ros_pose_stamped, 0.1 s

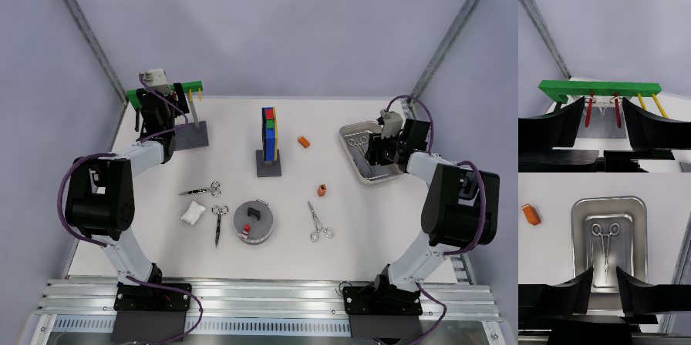R 448 -355 63, 74 18 -65, 24 -97 0, 46. L 553 315 214, 98 20 -6, 21 -98 2, 73. Camera -110 12 854, 52 2 -85, 2 -100 -1
right_pose: {position: {x: 0.4477, y: -0.3553, z: 0.0629}, orientation: {x: -0.902, y: -0.109, z: -0.415, w: 0.052}}
right_gripper: {position: 0.0460}
left_pose: {position: {x: 0.5526, y: 0.3148, z: 0.2140}, orientation: {x: -0.725, y: -0.081, z: -0.681, w: 0.065}}
left_gripper: {position: 0.0734}

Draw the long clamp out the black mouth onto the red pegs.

right_pose: {position: {x: 0.4537, y: -0.3583, z: 0.0459}, orientation: {x: -0.892, y: -0.117, z: -0.434, w: 0.044}}
right_gripper: {position: 0.0362}
left_pose: {position: {x: 0.5446, y: 0.3143, z: 0.2168}, orientation: {x: -0.722, y: -0.081, z: -0.684, w: 0.064}}
left_gripper: {position: 0.0838}
